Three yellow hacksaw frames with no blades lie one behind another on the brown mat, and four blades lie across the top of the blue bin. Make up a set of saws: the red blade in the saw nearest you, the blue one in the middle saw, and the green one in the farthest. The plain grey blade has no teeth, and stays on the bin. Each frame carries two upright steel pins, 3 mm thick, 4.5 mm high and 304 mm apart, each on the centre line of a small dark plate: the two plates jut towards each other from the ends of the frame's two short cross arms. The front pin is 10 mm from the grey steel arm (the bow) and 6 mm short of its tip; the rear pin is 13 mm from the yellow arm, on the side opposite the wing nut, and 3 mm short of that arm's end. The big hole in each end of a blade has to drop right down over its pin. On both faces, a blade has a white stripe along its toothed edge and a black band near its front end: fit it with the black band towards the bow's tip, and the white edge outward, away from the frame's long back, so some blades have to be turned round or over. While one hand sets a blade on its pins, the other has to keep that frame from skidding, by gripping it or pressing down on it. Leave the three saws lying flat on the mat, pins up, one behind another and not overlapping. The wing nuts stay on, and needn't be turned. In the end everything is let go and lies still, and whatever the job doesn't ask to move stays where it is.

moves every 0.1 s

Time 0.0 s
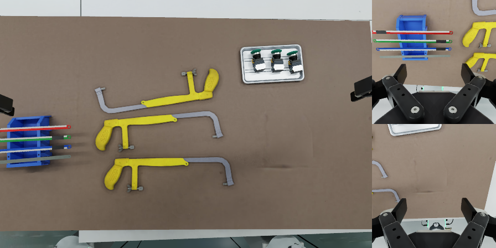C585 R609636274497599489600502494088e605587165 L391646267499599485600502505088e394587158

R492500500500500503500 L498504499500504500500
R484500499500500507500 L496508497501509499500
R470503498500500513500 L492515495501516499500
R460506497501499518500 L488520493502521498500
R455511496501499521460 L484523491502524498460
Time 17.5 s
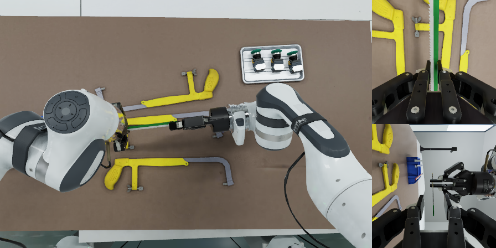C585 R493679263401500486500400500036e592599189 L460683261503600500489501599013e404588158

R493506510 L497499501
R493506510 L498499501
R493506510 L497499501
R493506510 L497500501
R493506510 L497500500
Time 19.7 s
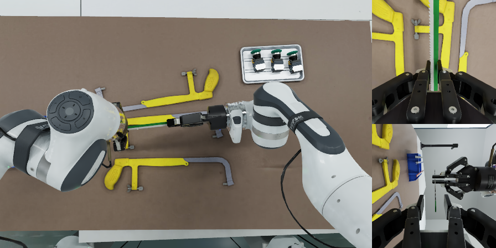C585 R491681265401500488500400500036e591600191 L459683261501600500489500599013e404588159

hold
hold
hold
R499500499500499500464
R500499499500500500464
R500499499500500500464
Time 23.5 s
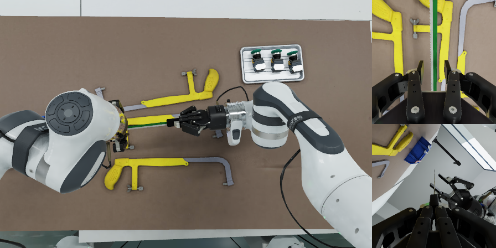C585 R491681266401500489507432427002e591600191 L460682261501600501489499599037e404587158

R501500498577499508498 L499501498
R501500498575498508498 L499501498
R500500498556498506498
R500500498556498506498
R500500499562498506498
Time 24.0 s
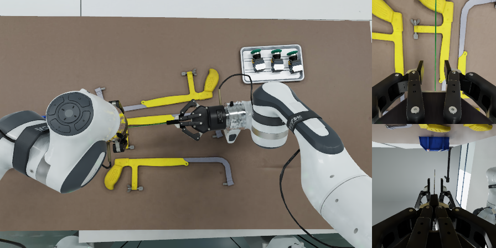C585 R491680266400500490510509401002e591600191 L459682261501600501489499599037e404587158

R501501498571498507498
R501501498575498507498
R501502498577498507498
R500501498573498507498
R500501499569499506498
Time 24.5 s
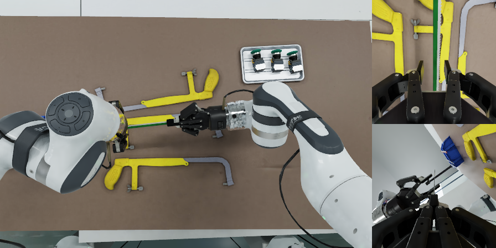C585 R491680265401499490505580441002e590600191 L459682261500600501489499599037e404587158

R500501499556499505498
R501501499545499503498
R501501499532499502498
R500501500523499501498
R500501499514499500498
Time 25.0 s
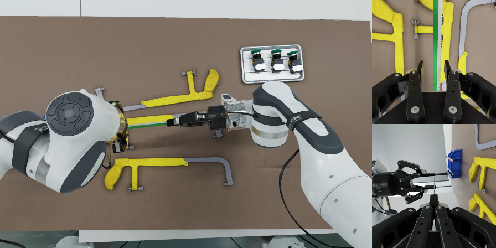C585 R491680265401499489499600494002e590600191 L459682261500600501489499599037e404587158

R500501499509499500498
R500501499505499499498
R501502499504499499498
R501502499503499499498
R501502499
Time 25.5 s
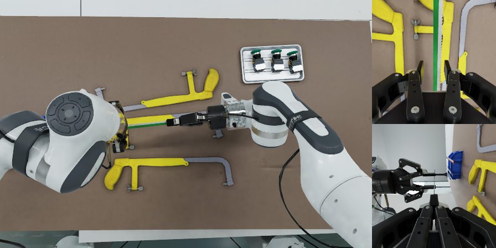C585 R491680265401499489499600498002e590600191 L459682261500600501489499599037e404587158

R501502499
R501502499
R501502499
R500502498
R500502498
hold
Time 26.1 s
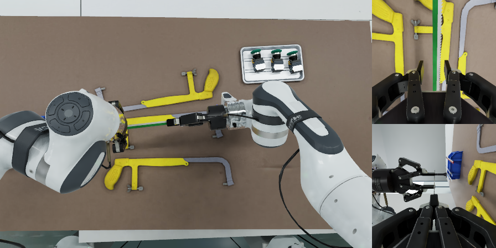C585 R491680265401499489499600500002e590600191 L459682261500600501489499599037e404587158

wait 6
L501501501
L501502502
L501502502
L501502502
L501502502
L501502502
